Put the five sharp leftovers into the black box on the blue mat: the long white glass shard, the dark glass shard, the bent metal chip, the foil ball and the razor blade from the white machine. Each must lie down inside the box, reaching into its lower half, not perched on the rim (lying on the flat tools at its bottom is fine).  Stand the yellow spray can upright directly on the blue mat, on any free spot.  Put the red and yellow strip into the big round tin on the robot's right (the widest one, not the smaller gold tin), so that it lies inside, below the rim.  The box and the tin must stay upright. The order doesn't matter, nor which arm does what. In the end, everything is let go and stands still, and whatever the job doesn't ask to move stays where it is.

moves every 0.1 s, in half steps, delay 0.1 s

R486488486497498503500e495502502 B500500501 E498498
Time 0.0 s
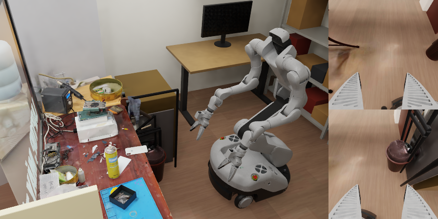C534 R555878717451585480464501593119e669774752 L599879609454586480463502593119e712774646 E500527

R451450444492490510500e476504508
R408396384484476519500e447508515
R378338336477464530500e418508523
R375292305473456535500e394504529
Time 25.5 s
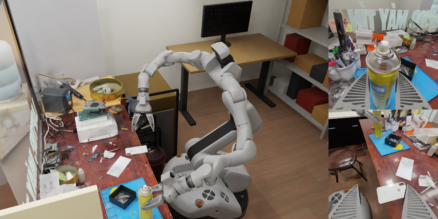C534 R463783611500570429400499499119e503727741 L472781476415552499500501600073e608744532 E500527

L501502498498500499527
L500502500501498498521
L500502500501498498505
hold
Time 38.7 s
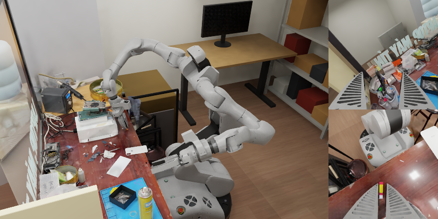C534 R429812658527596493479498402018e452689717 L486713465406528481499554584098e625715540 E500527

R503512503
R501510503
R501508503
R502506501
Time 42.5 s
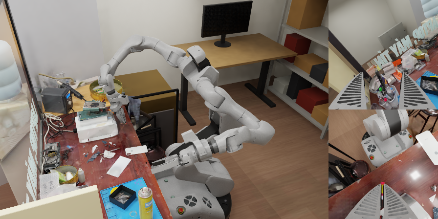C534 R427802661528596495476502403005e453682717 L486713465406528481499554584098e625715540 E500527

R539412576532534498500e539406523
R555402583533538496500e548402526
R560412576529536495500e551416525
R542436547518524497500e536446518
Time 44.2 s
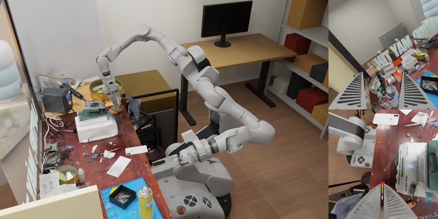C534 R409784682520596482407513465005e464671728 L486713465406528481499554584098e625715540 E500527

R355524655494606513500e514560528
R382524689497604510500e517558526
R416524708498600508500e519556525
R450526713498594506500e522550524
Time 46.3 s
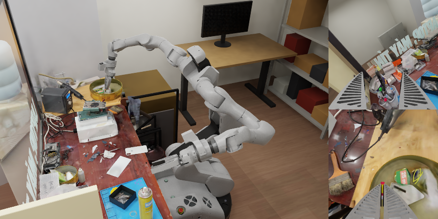C534 R377791756475595482446502584005e472691739 L486713465406528481499554584098e625715540 E500527

R500490525503478511500e517510512
R510492535502470513500e526516517
R524496535503466511500e530518518
R540502534503464509500e532520517
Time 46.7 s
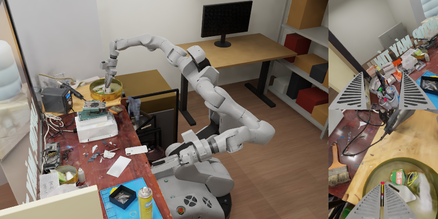C534 R378790761472594480433496574005e475693741 L486713465406528481499554584098e625715540 E500527

R546508525502466507500e532520517
R544508519503474503500e527516513
R534508511502484501500e518510508
R511500497497492501500e510504503
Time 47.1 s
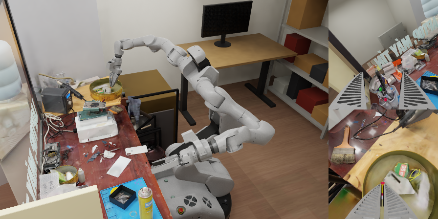C534 R387792767473594477419491558005e480697743 L486713465406528481499554584098e625715540 E500527

R504498499
R506502500
R505502497
R503500497
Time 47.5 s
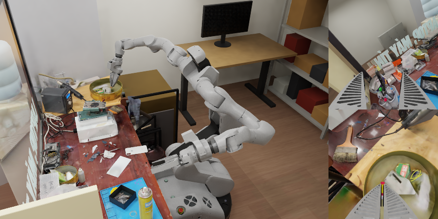C534 R387791767473593476418491556005e481697743 L486713465406528481499554584098e625715540 E500527

hold
hold
R503512499
R500524500
R499530504
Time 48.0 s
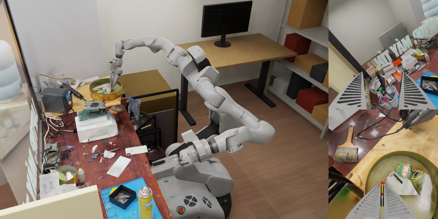C534 R388792766473593475418491556005e481698743 L486713465406528481499554584098e625715540 E500527

R504532508
R504528508
R501522504
R501520504
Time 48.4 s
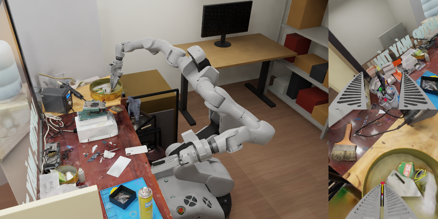C534 R388798767474593475418492556005e479700743 L486713465406528481499554584098e625715540 E500527

R499512504502502501518
R499506504502502501518
R497498501499500502511
hold
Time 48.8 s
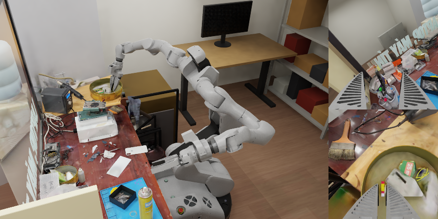C534 R388800767473593476418491556020e479701743 L486713465406528481499554584098e625715540 E500527

hold
hold
hold
R498488499
R500476500
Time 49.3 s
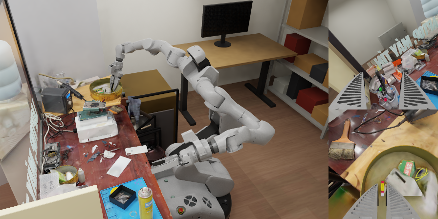C534 R388799767473593476418491556021e479701743 L486713465406528481499554584098e625715540 E500527

R500470500
R497464497
R498466499
R494472498
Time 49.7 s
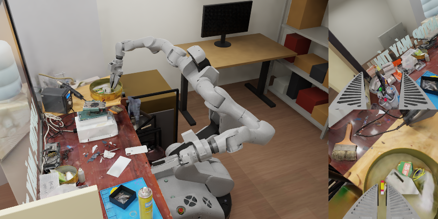C534 R388794767473593476418491556021e480699743 L486713465406528481499554584098e625715540 E500527

R498486499
hold
hold
hold
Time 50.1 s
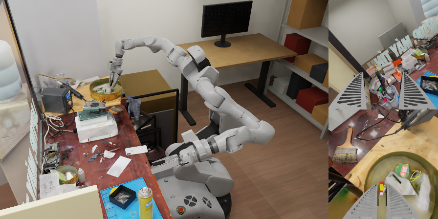C534 R387791767472593475418491556021e481698744 L486713465406528481499554584098e625715540 E500527

R503502503
hold
hold
hold
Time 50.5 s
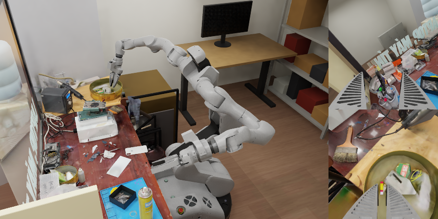C534 R388792767473593476418491556021e481698743 L486713465406528481499554584098e625715540 E500527

hold
R495498484500498500500e498496499
R482494439496488499500e492490498
R465486380491476501500e483482493
R465482329487466500500e478476489
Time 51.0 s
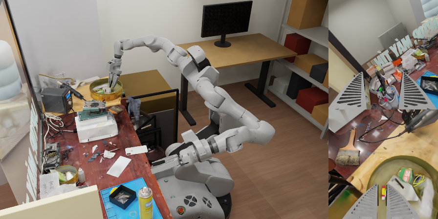C534 R386791759475593473415492552021e480696743 L486713465406528481499554584098e625715540 E500527

R471472295487458500500e475468488
R486464275487452500500e471462484
R507456269489448501500e472460483
R528454282490448499500e475460481
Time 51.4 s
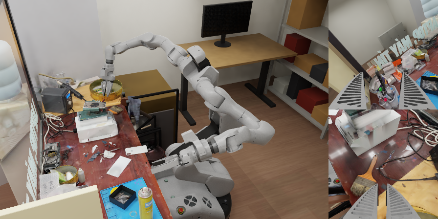C534 R383787718487590458403497524021e475690741 L486713465406528481499554584098e625715540 E500527

R545456307492452498500e476462482
R558464340496458499500e484466484
R553472382498468499500e490472491
R530480432497482501500e494482494
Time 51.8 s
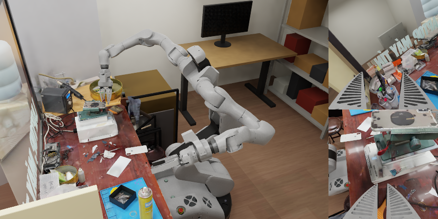C534 R393780682503588453400500493021e471684737 L486713465406528481499554584098e625715540 E500527

R509490473499492502500e497492497
R498494493
R497496495
hold
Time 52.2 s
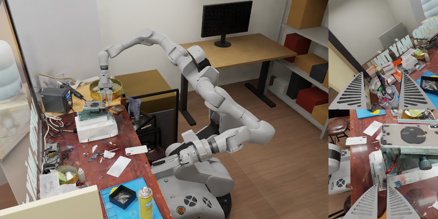C534 R396778676505588453401499487021e470682737 L486713465406528481499554584098e625715540 E500527

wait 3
R497510497
R496520492500498500500
R497530491
R497532491500498500500
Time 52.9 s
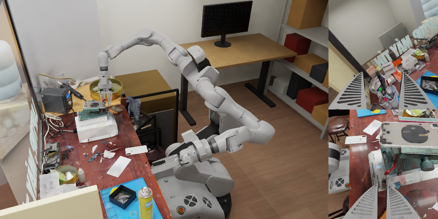C534 R395780675505588453401499486021e469682736 L486713465406528481499554584098e625715540 E500527

R497530491500496500500
R497524491e488522492
R501520492e493520496
R508524501
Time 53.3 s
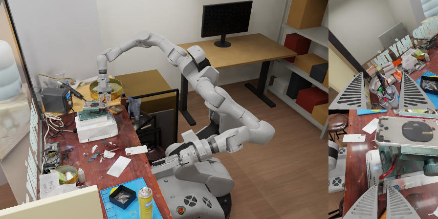C534 R393784672506588453401498484021e466685734 L486713465406528481499554584098e625715540 E500527

R504516499
R503510497
R503508499
R502508501
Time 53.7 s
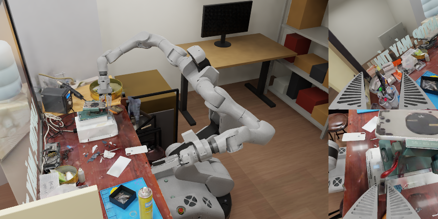C534 R394787672506588453401498484021e466686734 L486713465406528481499554584098e625715540 E500527

R501508503
R499506502
R499504502
R499504504
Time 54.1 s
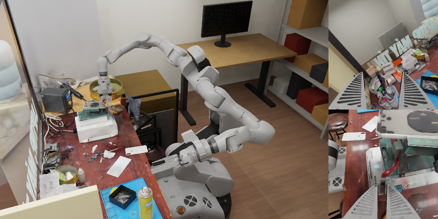C534 R394788672506588453401498484021e466686734 L486713465406528481499554584098e625715540 E500527

R501504504
R501504504
R499504504
R499504504
R501504504501502498488
R501504504501502498488
R501504503499502497494
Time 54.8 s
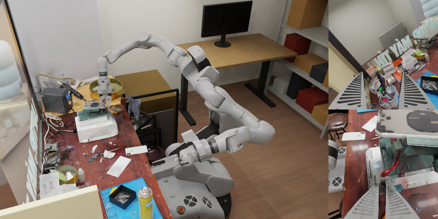C534 R394788673506588453401498484013e466686734 L486713465406528481499554584098e625715540 E500527

R501504503
R501504503
R501502503
R502492507
